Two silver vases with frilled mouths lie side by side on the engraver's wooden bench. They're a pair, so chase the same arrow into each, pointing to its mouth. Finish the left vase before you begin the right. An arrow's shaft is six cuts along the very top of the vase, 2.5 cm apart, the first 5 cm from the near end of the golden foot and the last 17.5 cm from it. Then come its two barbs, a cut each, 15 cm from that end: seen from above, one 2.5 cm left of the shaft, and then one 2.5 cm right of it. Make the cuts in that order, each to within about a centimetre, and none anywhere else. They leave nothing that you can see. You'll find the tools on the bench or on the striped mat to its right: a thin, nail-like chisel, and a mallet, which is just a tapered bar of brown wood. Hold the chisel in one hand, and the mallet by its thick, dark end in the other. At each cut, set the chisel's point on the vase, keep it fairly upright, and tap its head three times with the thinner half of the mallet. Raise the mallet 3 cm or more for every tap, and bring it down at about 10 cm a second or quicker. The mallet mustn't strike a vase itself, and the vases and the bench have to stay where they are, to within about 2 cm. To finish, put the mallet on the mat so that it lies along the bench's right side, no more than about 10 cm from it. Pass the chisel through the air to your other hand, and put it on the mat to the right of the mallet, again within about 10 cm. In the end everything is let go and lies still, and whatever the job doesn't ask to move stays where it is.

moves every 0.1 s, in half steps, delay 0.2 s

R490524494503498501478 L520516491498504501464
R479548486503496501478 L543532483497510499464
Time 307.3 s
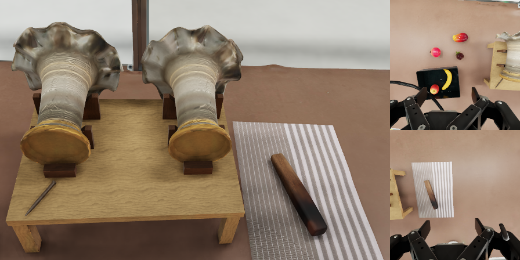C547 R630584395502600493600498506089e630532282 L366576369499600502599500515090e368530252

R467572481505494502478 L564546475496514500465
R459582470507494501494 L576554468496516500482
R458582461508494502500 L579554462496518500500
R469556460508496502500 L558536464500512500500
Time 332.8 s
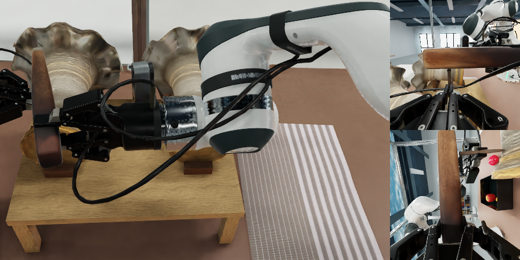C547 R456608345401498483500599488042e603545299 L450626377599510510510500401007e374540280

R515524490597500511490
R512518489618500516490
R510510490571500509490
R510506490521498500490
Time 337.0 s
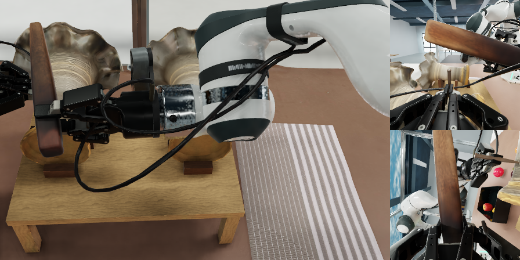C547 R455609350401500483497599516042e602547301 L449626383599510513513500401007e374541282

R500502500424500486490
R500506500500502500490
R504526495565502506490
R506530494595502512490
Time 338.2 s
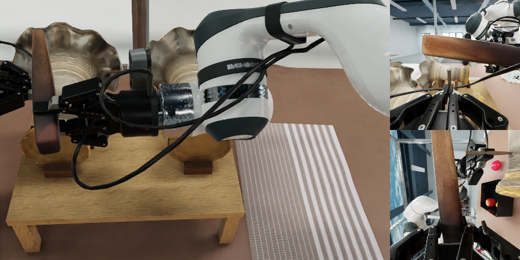C547 R455609350401500483501600491042e602547302 L449626383599510513513500401007e374541282

R507518492561502508490
R509524491594502513490
R507518492602502515490
R505512493561502508490
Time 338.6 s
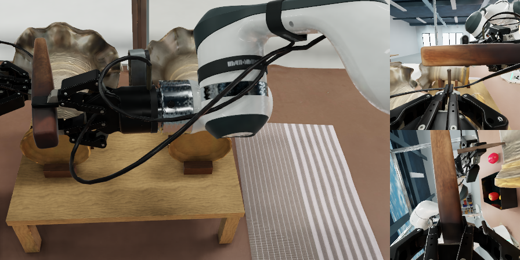C547 R455608350402499482499600503042e602547302 L449626383599510513513500401007e374541282

R505506493520502503490
R505504493454502491490
R505504493406502483490
R503502494399502482490
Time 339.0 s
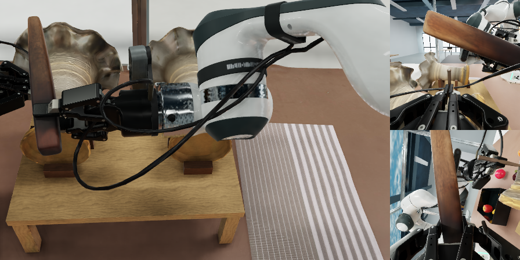C547 R455609350402500482496598520042e602548302 L449626383599510513513500401007e374541282

R504502495414502483490
R504504495495502498490
R508518493561502508490
R509520491583502510490 L500468500
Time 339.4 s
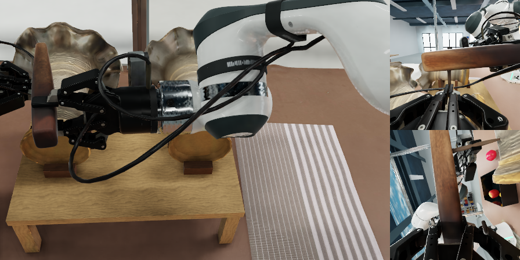C547 R454606350402498482502598481043e602547302 L449626383599510513513500401007e374541282

R507508492581502511490 L500440500
R505500493554502507490 L500438500
R498496513534502504490 L503440521500492500494
R490494528522502502490 L506448536497486499494
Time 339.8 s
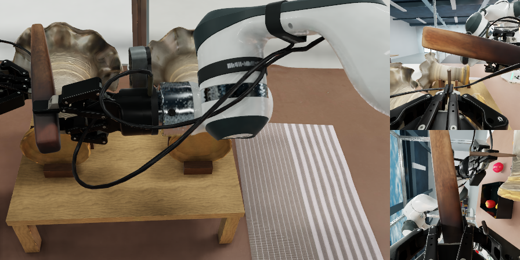C547 R455608350402499482496599517042e602548302 L449624384599510513513501401007e374541282

R486492537517502502490 L509454541496484497494
R485498531509502500490 L512472526496488497494
R485506519502502499490 L511486512495494498494
R486512508496500497490 L509494504495496498494
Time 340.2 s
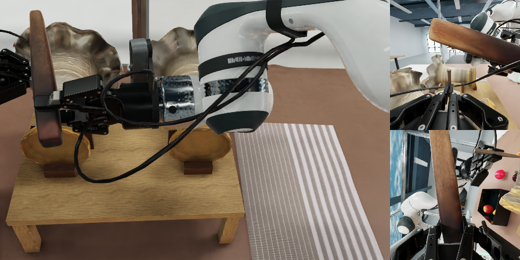C547 R455607354402500483496597524042e601548303 L449622389597511520519502402007e374541281

R489510501 L506492503495498496494
R491506500 L507486501
R492502502 L507480501
R492500502 L507476501
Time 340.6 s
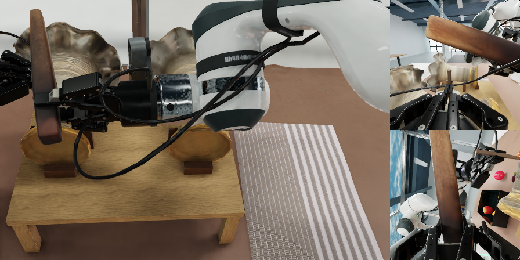C547 R454608355402500483496597522042e601549304 L449624390597512520520501402007e375541282

R492500502 L504480500
R494500501 L502486499
R496502500 L501492497
L499496498
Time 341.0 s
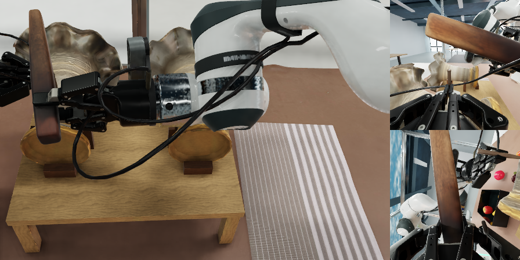C547 R453608355402500483496597522042e600549304 L449625390597511521521501402007e375541282

L496502497
L495504496
L495504496
L495504496
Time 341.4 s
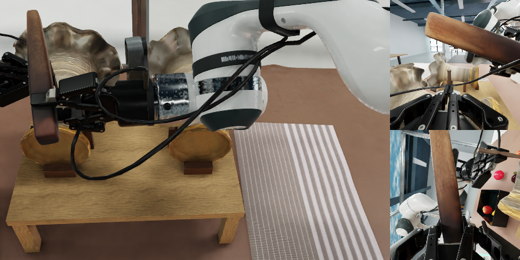C547 R453608355402501483497597522042e600549304 L449625390597510521521500402007e375542282

L495504496
L495504496
L495504496
L496504497
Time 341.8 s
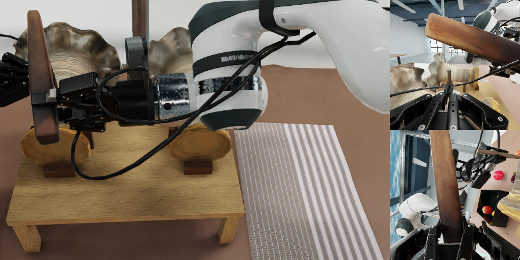C547 R453608355402501483497597522042e600549304 L449625390597510521521500402007e375542283

L496504497
L496504497
L497504499
L497504499
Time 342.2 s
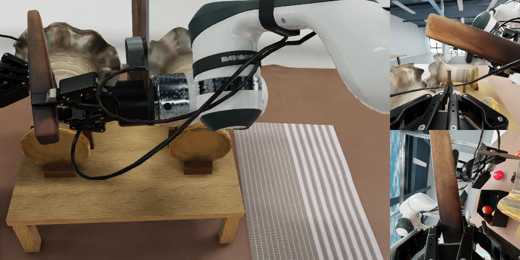C547 R453608355402501483497597522042e600549304 L449625390597509520520500402007e375542283

R500498500453502494490 L499502498
R500498500406502485490 L500498500
R500498500401502485490
R501498502415502487490
R502500504496502500490
R506520499561502508490
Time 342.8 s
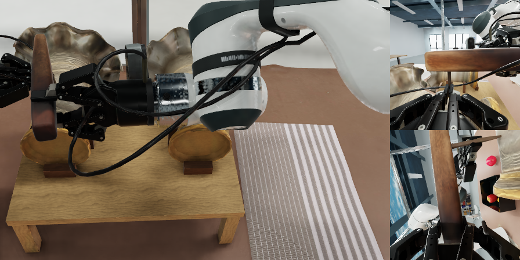C547 R452606355402499482503598481043e600550304 L449625390597509520520500402006e375542283

R509528495592502514490
R507520492599500515490
R507514492559500509490
R506508490520500503490
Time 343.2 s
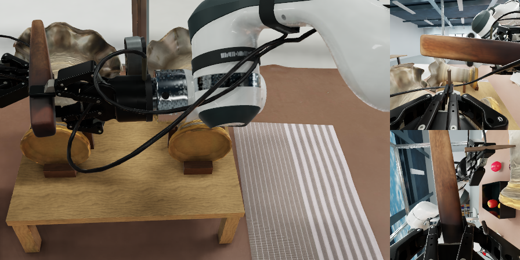C547 R452607356401500483497599517043e600550304 L449625390597509520520500402006e375542283

R506504490455500493490
R507504492407500484490
R507504492405500484490
R507504492423500487490
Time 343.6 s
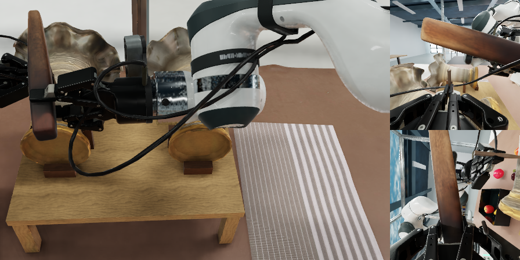C547 R452608356401500483500600503043e600550304 L449625390597509520520500402006e375542283

R507506492500500500490
R510518490564500509490
R510522490591500512490
R510516490594500515490
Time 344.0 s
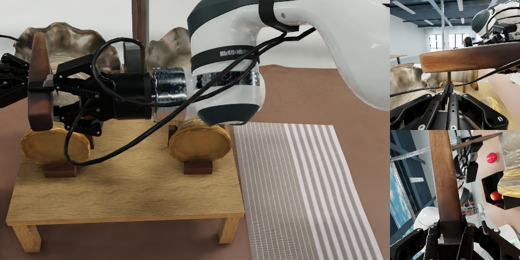C547 R452606356401499483501599489043e600550304 L449625390597509520521500402007e375542283

R509512491554500507490
R508508489517500502490
R508506489454500491490
R509506491406500483490
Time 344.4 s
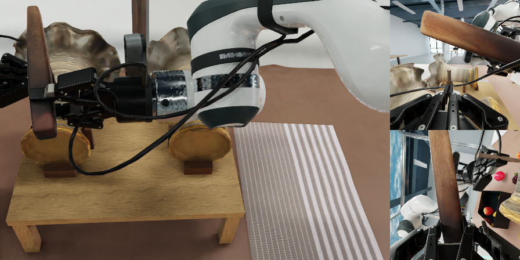C547 R452607356401500483496598521043e599550304 L449625390597509520520500402007e375542283

R509506491405500484490
R509506491422500486490
R509506491500500500490
R510518490564500509490
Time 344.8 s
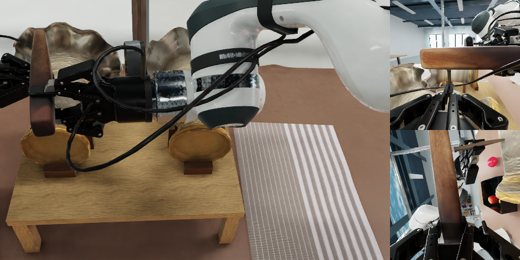C547 R452606356401499483502598482043e599550304 L449625390597509520521500402007e375542283

R511518487584500511490 L500468500
R510508490579500512490 L500440500
R510502490554500507490 L500436500
R506498511531500503490 L504438520498494501494
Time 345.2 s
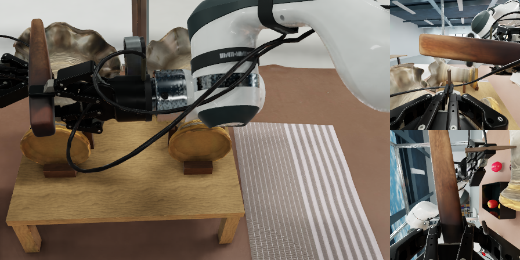C547 R452607356401499483498599510043e600550305 L448625390597509521521500402007e374542282

R501496527519500501490 L507448537498488501494
R499494535512500500490 L511456542496486500494
R495498525503500501490 L516472530496490497494
R493506513496500500490 L518484516496496497494
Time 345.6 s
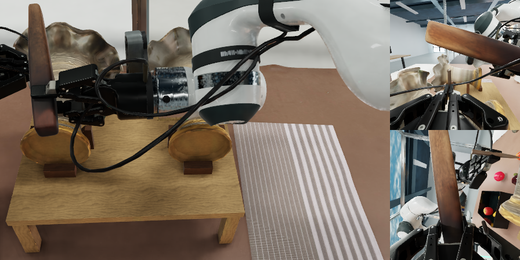C547 R453606359401500483497598522043e599551305 L447621394596511526526502403007e374541281

R494512501492498498490 L516492509
R495510498495498498490 L515492508
R496504497 L515488508
L515482508
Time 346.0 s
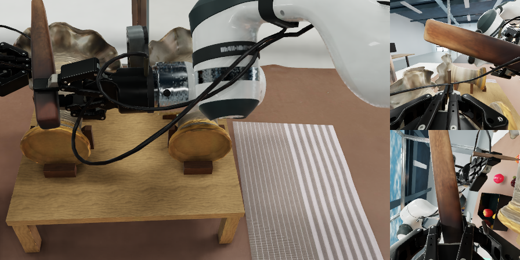C547 R452607361401500484497598520043e599551306 L447623395595512527527501404007e375541281

L515476508
L514480508
L510488506
L505498504
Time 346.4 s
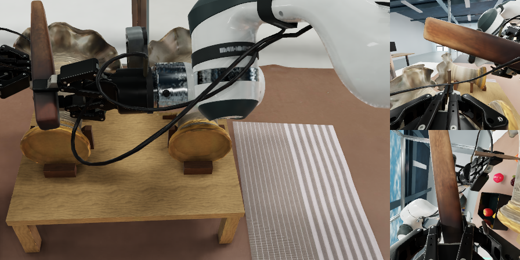C547 R452607361401500483497598519043e599552306 L448623395595511528528501404007e375541282

L499506503
L498510501
L496510502
L496504502
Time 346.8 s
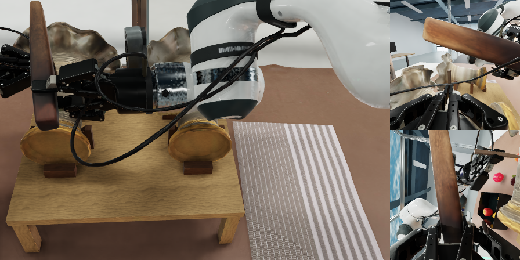C547 R452607361401500483497598519043e599552306 L448624395595511528528500404007e375541282

L496504502
L496504502
L496504502
L496504502
L496504502
L496504502
